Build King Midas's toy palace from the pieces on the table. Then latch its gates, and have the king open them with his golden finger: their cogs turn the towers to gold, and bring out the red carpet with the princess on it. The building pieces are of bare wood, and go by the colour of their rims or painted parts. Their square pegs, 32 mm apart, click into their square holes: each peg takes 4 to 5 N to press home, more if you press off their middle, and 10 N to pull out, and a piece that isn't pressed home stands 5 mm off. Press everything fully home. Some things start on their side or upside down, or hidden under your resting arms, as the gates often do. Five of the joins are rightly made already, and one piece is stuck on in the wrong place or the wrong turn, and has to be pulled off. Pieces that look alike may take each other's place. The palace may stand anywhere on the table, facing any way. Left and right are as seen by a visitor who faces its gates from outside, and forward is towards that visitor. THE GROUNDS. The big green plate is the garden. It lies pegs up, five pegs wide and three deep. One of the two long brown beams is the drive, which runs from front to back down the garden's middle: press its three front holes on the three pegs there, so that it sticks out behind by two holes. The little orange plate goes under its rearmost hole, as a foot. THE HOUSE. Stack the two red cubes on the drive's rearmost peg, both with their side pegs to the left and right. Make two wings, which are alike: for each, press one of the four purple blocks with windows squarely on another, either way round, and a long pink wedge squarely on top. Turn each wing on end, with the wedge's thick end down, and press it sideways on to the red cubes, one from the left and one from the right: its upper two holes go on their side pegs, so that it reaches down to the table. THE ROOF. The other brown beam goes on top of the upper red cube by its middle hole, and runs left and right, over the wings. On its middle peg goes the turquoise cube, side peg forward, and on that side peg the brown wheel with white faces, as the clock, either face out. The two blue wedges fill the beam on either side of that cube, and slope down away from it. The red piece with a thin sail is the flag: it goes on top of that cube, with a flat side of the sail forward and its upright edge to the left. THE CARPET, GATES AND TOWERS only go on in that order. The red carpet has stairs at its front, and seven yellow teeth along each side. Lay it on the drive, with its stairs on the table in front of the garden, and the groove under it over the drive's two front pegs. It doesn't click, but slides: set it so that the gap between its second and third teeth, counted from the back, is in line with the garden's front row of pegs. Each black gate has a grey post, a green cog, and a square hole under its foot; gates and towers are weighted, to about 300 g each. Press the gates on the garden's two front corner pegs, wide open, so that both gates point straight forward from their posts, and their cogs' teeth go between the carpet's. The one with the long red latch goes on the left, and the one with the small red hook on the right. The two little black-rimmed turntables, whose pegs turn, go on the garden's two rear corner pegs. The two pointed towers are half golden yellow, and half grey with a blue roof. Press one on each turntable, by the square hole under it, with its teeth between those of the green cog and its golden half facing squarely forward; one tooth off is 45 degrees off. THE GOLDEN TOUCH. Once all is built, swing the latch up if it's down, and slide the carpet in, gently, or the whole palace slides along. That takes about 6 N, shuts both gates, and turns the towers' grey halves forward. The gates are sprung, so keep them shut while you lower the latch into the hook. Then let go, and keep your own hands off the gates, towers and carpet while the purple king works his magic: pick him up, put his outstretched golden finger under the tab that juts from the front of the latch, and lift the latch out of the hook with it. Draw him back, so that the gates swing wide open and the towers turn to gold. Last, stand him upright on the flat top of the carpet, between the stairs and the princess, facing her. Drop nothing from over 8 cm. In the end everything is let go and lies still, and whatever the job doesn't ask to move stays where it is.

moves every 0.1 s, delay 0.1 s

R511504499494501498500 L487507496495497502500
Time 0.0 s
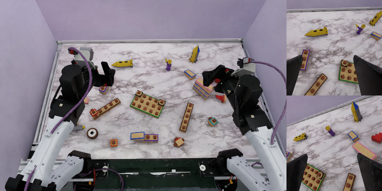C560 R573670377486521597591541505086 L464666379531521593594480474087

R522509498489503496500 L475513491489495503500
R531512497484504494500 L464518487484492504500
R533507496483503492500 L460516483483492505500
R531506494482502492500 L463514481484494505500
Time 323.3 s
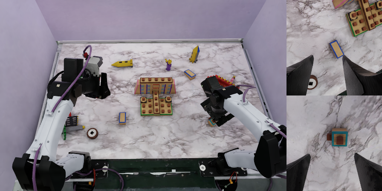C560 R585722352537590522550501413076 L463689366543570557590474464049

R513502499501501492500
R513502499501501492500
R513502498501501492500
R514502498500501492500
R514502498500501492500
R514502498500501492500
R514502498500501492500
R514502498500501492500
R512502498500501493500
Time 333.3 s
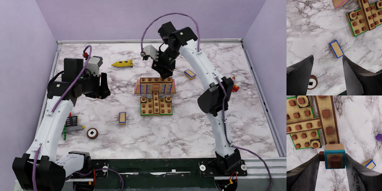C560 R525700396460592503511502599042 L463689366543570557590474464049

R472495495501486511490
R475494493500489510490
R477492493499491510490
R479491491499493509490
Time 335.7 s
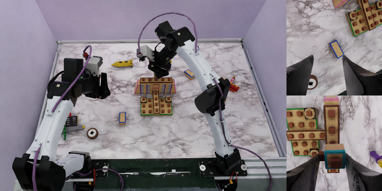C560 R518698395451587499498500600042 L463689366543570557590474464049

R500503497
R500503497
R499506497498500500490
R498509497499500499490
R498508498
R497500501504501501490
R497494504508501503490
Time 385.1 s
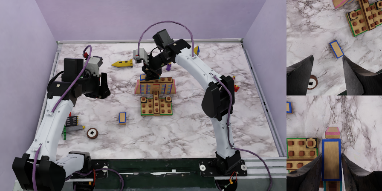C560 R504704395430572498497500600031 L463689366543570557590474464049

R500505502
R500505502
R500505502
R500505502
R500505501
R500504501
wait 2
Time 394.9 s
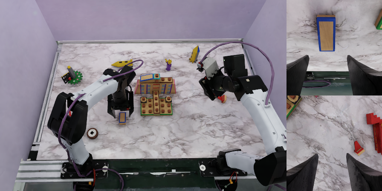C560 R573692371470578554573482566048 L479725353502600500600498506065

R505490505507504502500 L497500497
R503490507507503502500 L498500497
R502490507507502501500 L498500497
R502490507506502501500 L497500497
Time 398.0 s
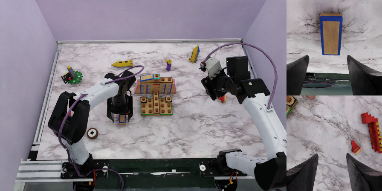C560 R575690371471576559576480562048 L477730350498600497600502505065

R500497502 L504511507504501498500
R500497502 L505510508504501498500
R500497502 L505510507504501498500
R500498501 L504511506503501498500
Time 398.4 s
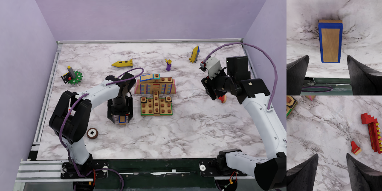C560 R575690372471575560576480562048 L477734350498600498600502505065

L504511505503501498500
L504510506503501498500
L504509506503501498500
L504506506503501498500
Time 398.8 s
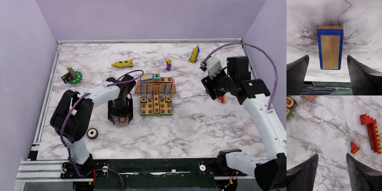C560 R575690372471574560576480561048 L477737350498600499600502505065

L504503506503501498500
L504501506
L504501505
L503501505
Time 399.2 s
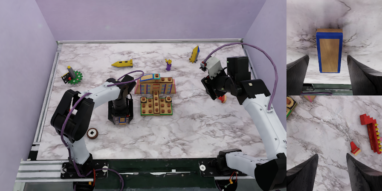C560 R575690372471574561576479561048 L477738351499600499600501505065

L503501505
L503501505
L503501504
L503501504
L503501504
L503501504
L503501504
L503501504
L502500503
L501500502
hold
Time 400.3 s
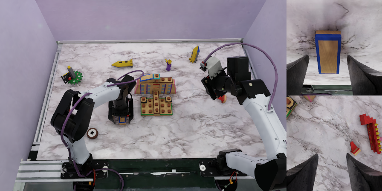C560 R575690372471574561576479561048 L478738351499600500600501505065

hold
L501500500500500500460
L501500500500500500460
L501500500500500500460
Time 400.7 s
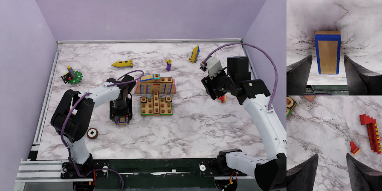C560 R575690372471574561576479561048 L478738351500600500600500505043

L500500500500500500469
L500500500500500500470
L500499500500500500470
hold
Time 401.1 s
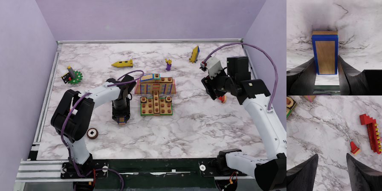C560 R575690372471574561576479561048 L478738351500600500600500505031

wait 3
L501490501
L502481502
L501469501500507500490
L500459500501513499490
L498461497501520499490
L495466493501525499490
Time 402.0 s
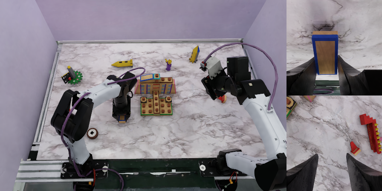C560 R575690372471574561576479561048 L478733352499600500600501500031

L493473491500528499490
L493479492500529499490
L494481495500530499490
L496481497501530498490
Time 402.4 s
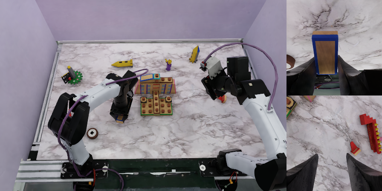C560 R575690372471574561576479561048 L476728349499600499597501476031

L497482498502531498490
L498483499502531497490
L498483499502531497490
L497485499502530497490
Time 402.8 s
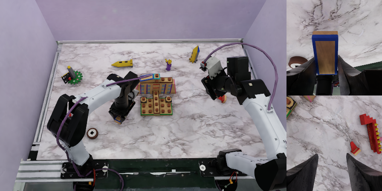C560 R575690372471574561576479561048 L475727348498600499587501450031

L497486499501530497490
L497488499501530497490
L497490499501530498490
L497491498501531498490
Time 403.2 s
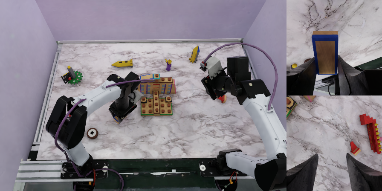C560 R575690372471574561576479561048 L475725348499600500570500429031

L497493498500531498490
L497494497500531498490
L498496498500530498490
L499498498500530498490
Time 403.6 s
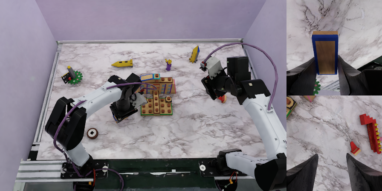C560 R575690372471574561576479561048 L474725349499600500548500412031

L501500499501530497490
L502503501501530497490
L503510502501528496490
L505515503502524496490
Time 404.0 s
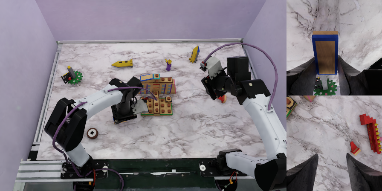C560 R575690372471574561576479561048 L473727348498600498523499403031

L505515504502518496490
L506514504502512496490
L506512505502507496490
L505512503501504496490
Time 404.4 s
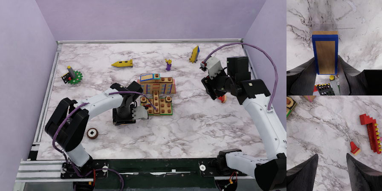C560 R575690372471574561576479561048 L473732348499600499507499400031

L504512501500503497490
L504509500500502498490
L503509500
L503509499
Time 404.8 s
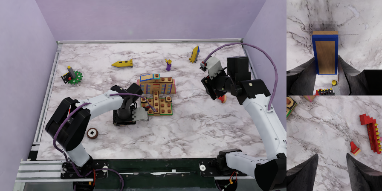C560 R575690372471574561576479561048 L473735348500600501505501400031

L502510499
L502509499
L502506499
L503503499
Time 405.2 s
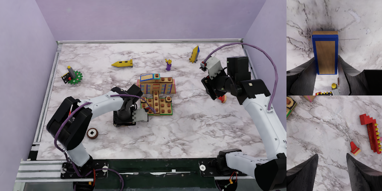C560 R575690372471574561576479561048 L473738348500600501505501400031

L502502499
L502501499
L502501498
L501501498
L501501498
L501501498
L501501498
L501501498
L501501498
L501501498
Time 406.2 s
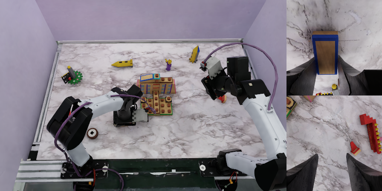C560 R575690372471574561576479561048 L473738348500600501505501400031

L501501498
L501501498
L501501498
L501501498
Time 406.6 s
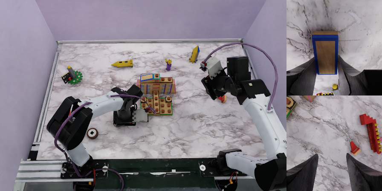C560 R575690372471574561576479561048 L473738348500600501504501400031

L501501498
L501501498
L501501498
L501501498498500499535
L501501498498500499535
L501501498499500499533
hold
L500499502
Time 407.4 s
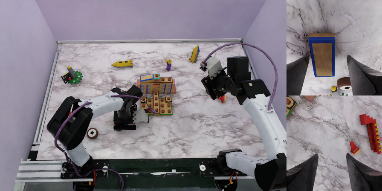C560 R575690372471574561576479561048 L474739347502600499504499400065

L500499502
L500499502
L500489503
L501480504
L502467505
L502454506
L498445511505496499500
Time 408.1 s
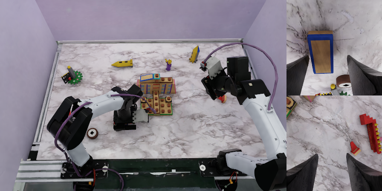C560 R575690372471574561576479561048 L474736347501600497504497400065

L491441512506493498500
L488449510506492498500
R490502499499497500516 L479455514507486497500
R481504498498494500516 L473460518509481496500
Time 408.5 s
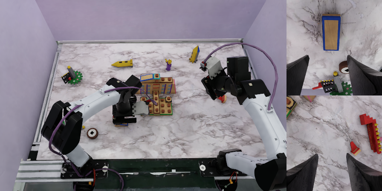C560 R575690372471574561576479561050 L474723350505600501507501400065

R468507496497491500512 L471464520511479495500
R458510494496489500500 L474466522513479495500
R458512495495490500500 L479469520512482495500
R458511495496491500500 L480472520512482496500
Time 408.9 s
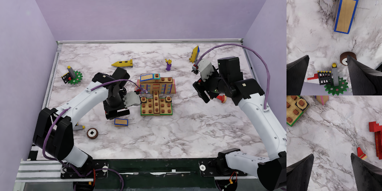C560 R565691369465576555569481570064 L466717354509599508524506403065

R458510496496492500500 L479474521513482496500
R456509496497491500500 L478473522513481496500
R454508496497490501500 L477472522515481496500
R454505497498490501500 L476473523515481496500
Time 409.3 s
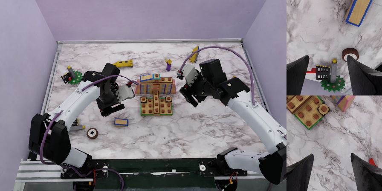C560 R552696366460579546560485579064 L460713357510598515539510408065

R453502498498490501500 L476473523516481496500
R451500498499490501500 L475473522516481496500
R451499498499490501500 L474473521516481496500
R451500497499490501500 L474474520516481497500
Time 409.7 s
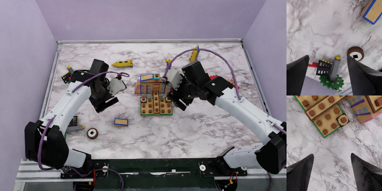C560 R538700363456582536549488586064 L453709361511596525553515417065

R451500497499490501500 L473475518516481497500
R450500497499490501500 L473475517515481497500
R450501496499490501500 L471476516515481498500
R450501495498490501500 L470476514515481498500
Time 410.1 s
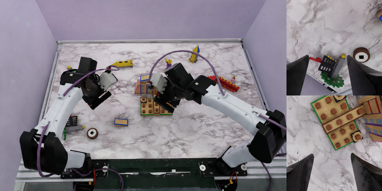C560 R524703360453584528539491592064 L446705364510593535566521428065

R450502494498489501500 L470475513515481498500
R450503493498489501500 L469474512516481498500
R449504491497488500500 L469473511516481499500
R449504489497488500500 L469474510516481499500
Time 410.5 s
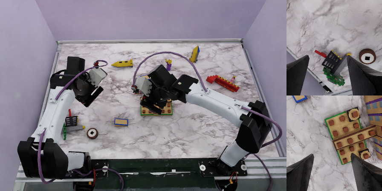C560 R511705358451585521529492596064 L438701365505589545577525441065

R449504488496487500500 L469474510516481499500
R452507486495487499500 L467473508516481500500
R454508484495487498500 L467472507516481500500
R456509483495486497500 L467471506517481500500
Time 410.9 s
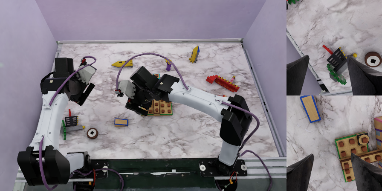C560 R495707356449585514518495598064 L430697366500585553585528456065

R458513482495486496500 L468472505517481500500
R460517481495485496500 L469472504516482501500
R465520482495487496500 L472473504515484501500
R475525483496489496500 L474474504514485501500
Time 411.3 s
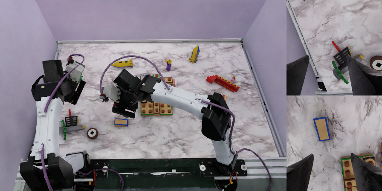C560 R481712353449586506507497600064 L422693365492580560591531471065

R484525486496491497500 L476475504514486502500
R489522489497493498500 L479476503513488502500
R491514492498494499500 L484479504511490502500
R491514494499495500500 L487481505509492502500
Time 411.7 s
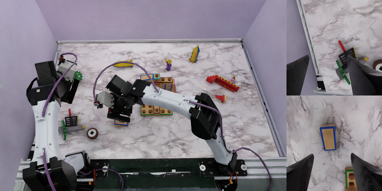C560 R477719351452588501502500600064 L418690364487576564593532481065

R492514494499495501500 L490483506508494502500
R492514494499496501500 L490484506508494502500
R495517493499496500500 L490484506508494502500
R497516493499496499500 L490484506508494503500
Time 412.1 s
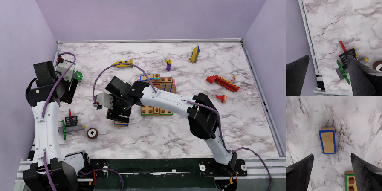C560 R475721351452587501501500600064 L417690364486575564593532483065

R497517492498496499500 L491484506508494503500
R497516493498496499500 L491484505507495503500
R498518492498496499500 L491484505507495503500
R498517492498496499500 L491484505507495503500
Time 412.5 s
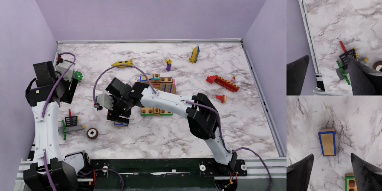C560 R475723351451587501501499600064 L417690364486575565593532483065

R499515492498496499500 L491484505507495503500
R497511493499496499500 L491484505507495503500
R497509493499496500500 L491484505507495503500
R498509493498497499500 L491484505507495503500
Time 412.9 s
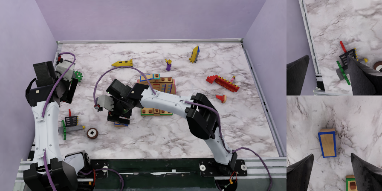C560 R475725351452587501500499600064 L417689364486575565593532484065

R498509493498497499500 L491486504506495503500
R498508493498497499500 L493489503504496502500
R498508493498497499500 L494492502503497502500
R498508492498497499500 L495493502502498501500
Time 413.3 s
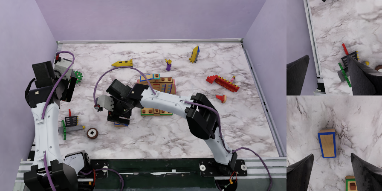C560 R475725351451587501500499600064 L416687365484572568593533487065

R498508493498497499500 L495493501502498501500
R498508493498497499500 L496493501502498501500
R498508492498497499500 L497493502
R498508492498497499500 L497493502
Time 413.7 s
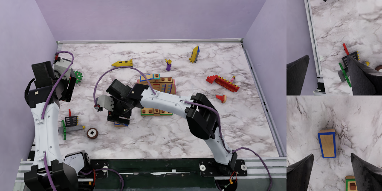C560 R475725351451587501500499600064 L416687365483572568594533488065

R498508493498497499500 L497493502
R498508492498497499500 L497493502
R498508492498497499500 L497493502
R499508492498497499500 L497493502
R499508492498497499500 L497493502
R499508492498497499500 L497494502
R498507493498497499500 L497496501
R498507493498497499500 L498498500
R498507493498497499500
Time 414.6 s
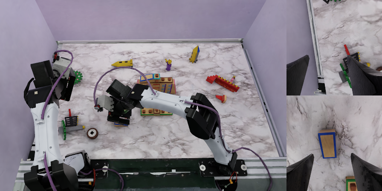C560 R475725351451587500500500600064 L415686366482571569594534489065

R499507494499497499500
R499507494499497499500
R499507494499497499500
R499506495499497499500
R499506495499497499500
R499506495499497499500
R499506495499498499500
R496512494499497499500
R495517494499496499500
R495518495499496500500
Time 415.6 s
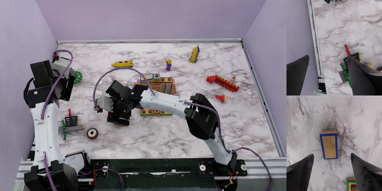C560 R475726350451587500499500600064 L415686366482570569593534490065

R497519496499496499500
R498516497
R497513498
R498513498
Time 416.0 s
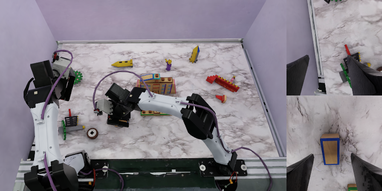C560 R474730349452588498496500600064 L415686366482570569593534490065

R499514497
R499514497
R499513497
R498510498
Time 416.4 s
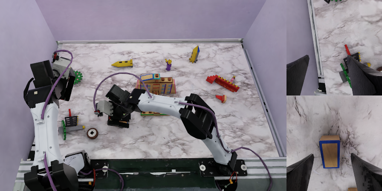C560 R474733349452588498496500600064 L415686366482570569593534490065

R498507498
R499505497
R499504497
R499504497
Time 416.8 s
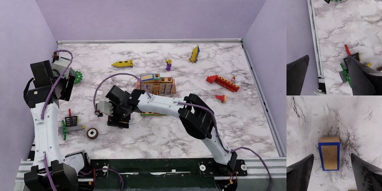C560 R474734349452587498496500600064 L415686366482570569593534490065

R500504497
R500504497
R500504497
R500504497
R500504497
R500504497
R500504497
R500503498
R500502499
